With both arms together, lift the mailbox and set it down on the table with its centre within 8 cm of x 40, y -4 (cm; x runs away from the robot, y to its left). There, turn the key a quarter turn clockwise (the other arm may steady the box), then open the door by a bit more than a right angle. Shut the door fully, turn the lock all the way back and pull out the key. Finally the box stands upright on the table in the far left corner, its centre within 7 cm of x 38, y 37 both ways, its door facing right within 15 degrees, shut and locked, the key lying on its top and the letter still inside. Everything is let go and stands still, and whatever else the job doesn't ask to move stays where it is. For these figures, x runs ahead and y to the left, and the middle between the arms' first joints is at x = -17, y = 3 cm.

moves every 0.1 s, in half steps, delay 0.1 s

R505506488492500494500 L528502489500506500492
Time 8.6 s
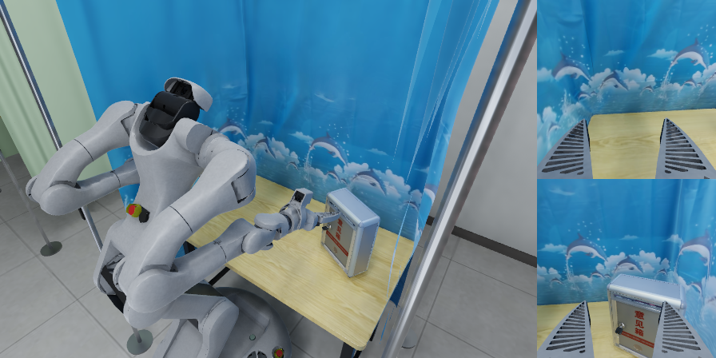C534 R550678473561535571575503434119e429631364 L451684555561539569575499434119e344627435

R510510478482498489500 L554506477500512500492
R515518463470496481488 L589510465502520499480
R521524450462496475488 L612512456502524499484
R521530445459494472486 L623512452503526497477
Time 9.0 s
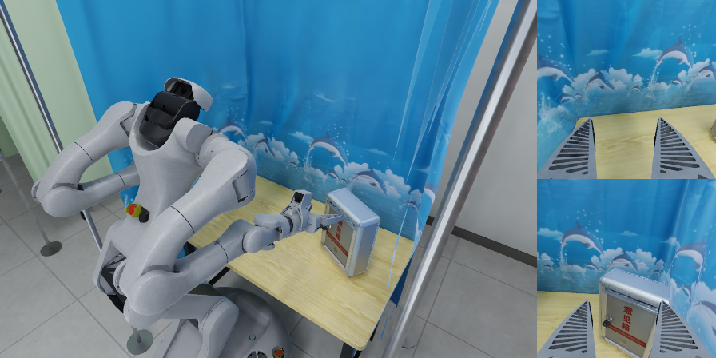C534 R554681466565539565575480437106e431629360 L467686548569539561567499425094e345636441

R521530442457494471492 L624510454503528497485
R521532442457494471487 L627512454503528497477
R520532443457496471492 L627510454503528497485
R520534443455496473487 L627510454504526499477
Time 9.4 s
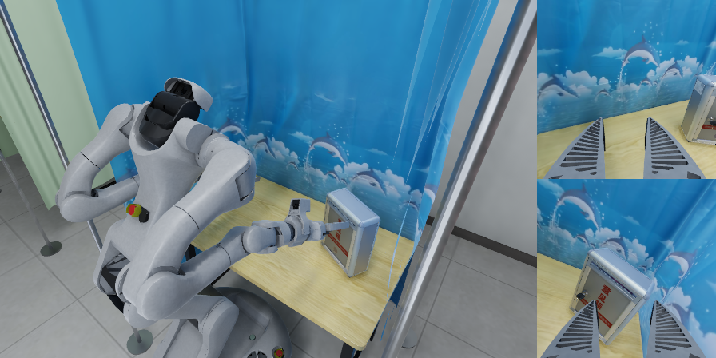C534 R558686456571542556570450448090e435625354 L489689538579537549553498415065e349650453

R521532442455496473492 L625510455504526499485
R521532442457494471487 L626510457503528497477
R520532443458494473492 L625508458503528497485
R524532455456496474490 L626508459504526499477
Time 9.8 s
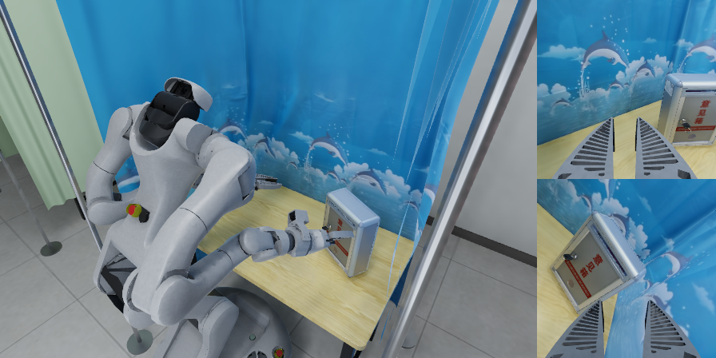C534 R564691444579542545557424470071e440624349 L515692527588536533536498407032e362665468

R532530467457496471495 L626508459504526499485
R542522487459496472495 L627510469505530496486
R545520503461496473500 L629512481505534496494
R544512515470496478500 L608508496502532496494
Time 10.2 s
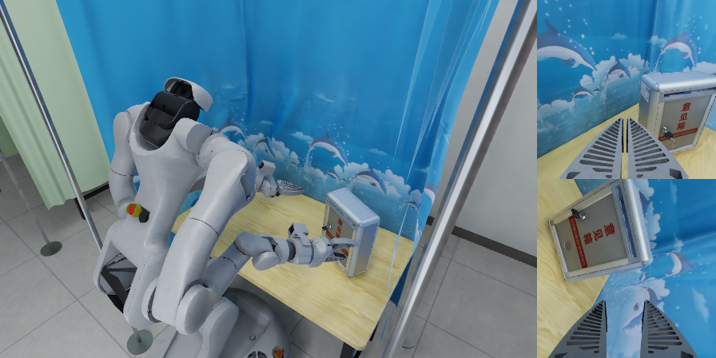C534 R569697438585539535542409498062e447631348 L539696518593535514516499401003e378675483

R538508517479498481500 L584502515503528495500
R522502513488500489500 L545498519503516497500
R511498506 L516496512
R504496502 L503498503
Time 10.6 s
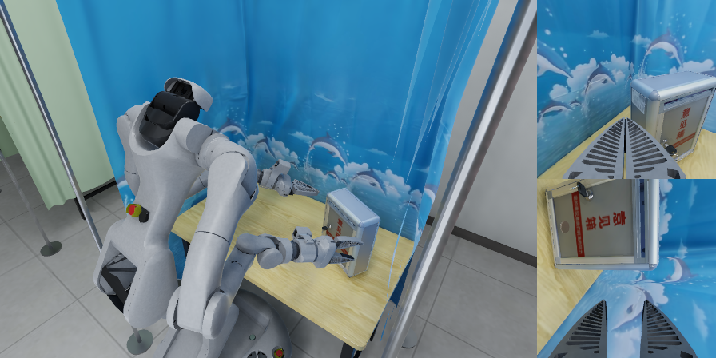C534 R575699440589534531532406511061e454641350 L553697519594533500500500400000e390676498

hold
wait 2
R516508515 L527510501500506500500
R533516532 L552518499500512500500
R545518543 L570514498500518497500
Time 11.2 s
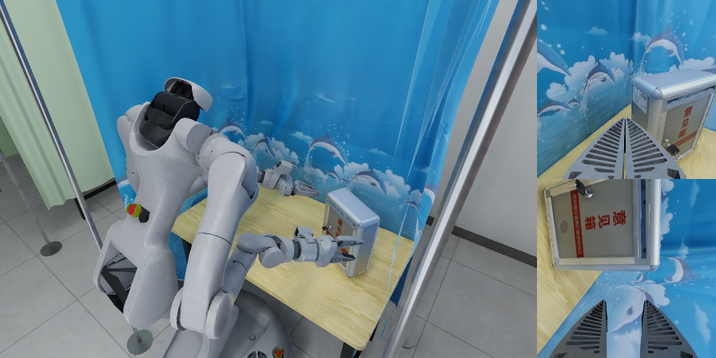C534 R577700442589535531533406512061e456644352 L556700519594534497497500400000e393676501

R549516547 L575514498500518497500
R541512541 L564510500502514499500
R531508542 L559504489500512497500
R522506547 L558502479500512497500
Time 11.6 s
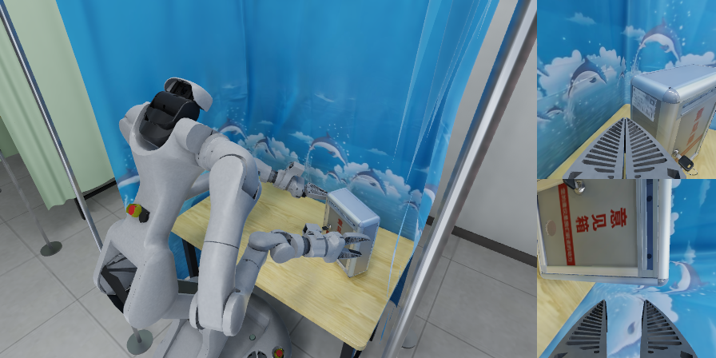C534 R585704450589535531532406512061e462654359 L568704519593534487486500401000e405674510

R513502539 L539498474500506497500
R505496527 L519490479
R500498521 L507494475
R500500521 L505498475
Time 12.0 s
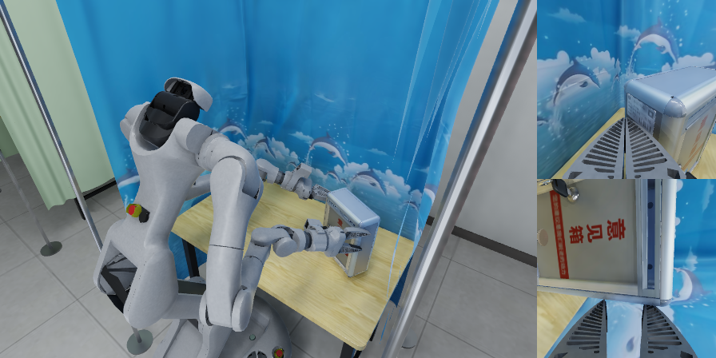C534 R587705457589534531532406512061e465659364 L574704516593533484483500401000e411673512

R499492517 L503490476
R496482514 L502482475
R496466514 L503466473
R496452514 L503452473
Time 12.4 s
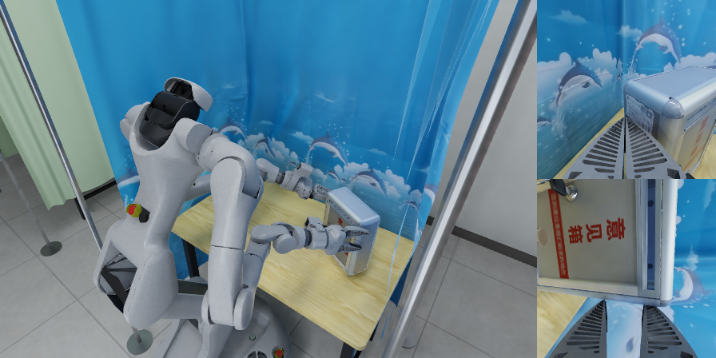C534 R587704457589535529533406512061e466661365 L574703516593533486485500401000e411673511

R496450514 L503450473499506498500
R496452514 L503454476499506498500
R497468515 L503470476499506498500
R499482514 L503484473499506498500
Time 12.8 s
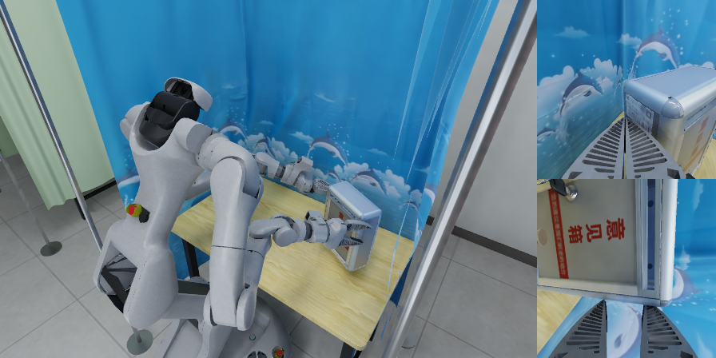C534 R587697457589535529533406512061e467660364 L574696516593534486485501401000e412673511

R498488513 L502492472497506497500
R498488513 L502490472497506497500
R498490513 L503490473497506497500
R498490513 L503492473497506500500
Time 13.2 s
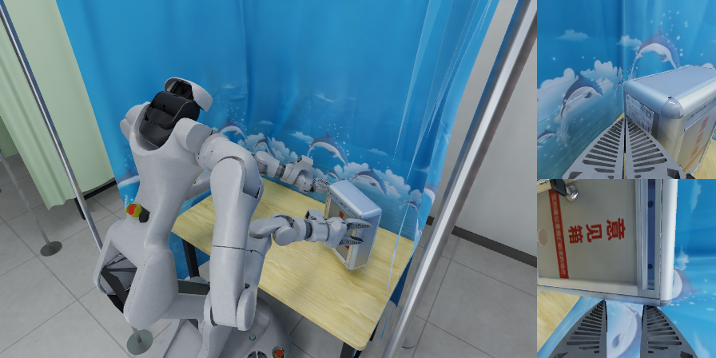C534 R587696457589535529533406511061e467660364 L575695516593534486485501401000e412673511

R498490513 L502492472
R498490513 L502492472
R498490513 L502492472497506497500
R498490513 L502492472497506497500
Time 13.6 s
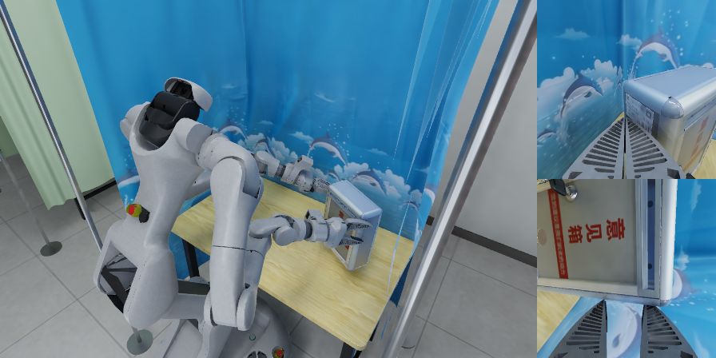C534 R587696457589535529533406511061e467660364 L574695516593534486485501401000e412673512

R498490513 L503492473497506497500
R498490513 L503492473
R498490513 L501492473
R498490513 L501492473
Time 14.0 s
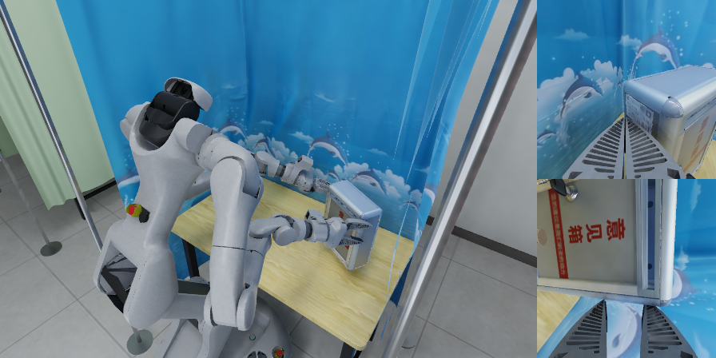C534 R587696457589535529533406511061e467660364 L575695516593534486485501401000e411673511

R498490513 L501492473
R489490530502492499500 L487492488499500498500
R482490550502490499500 L471492504499498498500
R474494568502486499500 L457494521499494498500
R472494575502486499500 L454494526497492497500
R469494574502486499500 L451496526496492498500
